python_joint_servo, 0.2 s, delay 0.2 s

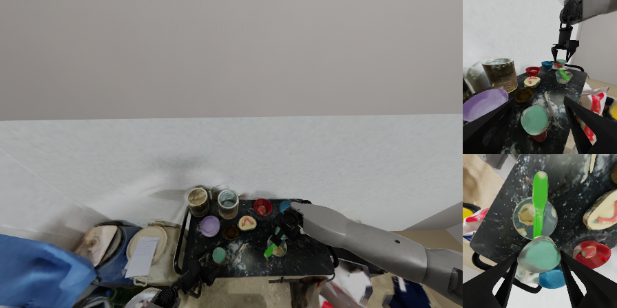R joints -35 -52 72 103 36 -8 72, 432 -198 122, -1 -1 -100, 72 69 -1, 71. L joints -31 25 -11 -97 16 -27 36, 330 130 127, 63 -78 -4, -78 -63 1, 84. Torso joints -88. Base. Camera 157 59 897, 74 0 -67, 0 -100 0
right.servo_j([-0.612, -0.900, 1.254, 1.794, 0.633, -0.140, 1.265])
right.gripper.move(0.071)
left.servo_j([-0.549, 0.440, -0.196, -1.686, 0.281, -0.478, 0.622])
left.gripper.move(0.084)
torso.move(-0.088)
base.move(0.000, 0.000, 0.000)

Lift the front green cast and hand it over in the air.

right.servo_j([-0.639, -0.832, 1.309, 1.815, 0.698, -0.062, 1.294])
right.gripper.move(0.030)
left.servo_j([-0.475, 0.505, -0.218, -1.651, 0.353, -0.469, 0.760])
left.gripper.move(0.086)
